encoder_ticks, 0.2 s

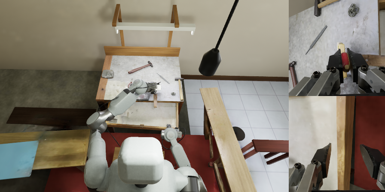R joints -59 69 12 118 97 28 85, 461 -188 -75, 50 -2 -87, -87 3 -50, 47. L joints -11 -77 31 -69 6 38 53, 714 -98 149, 53 -43 -73, -83 -9 -55, 9. Camera -132 -18 1259, 57 2 -82, 3 -100 0
1377,2838,2180,3390,3153,2367,3015,47,1923,1168,2398,1266,2116,2479,2654,9

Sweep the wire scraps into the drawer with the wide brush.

1377,2838,2180,3390,3153,2367,3015,48,1897,1054,2402,1412,2129,2481,2608,0
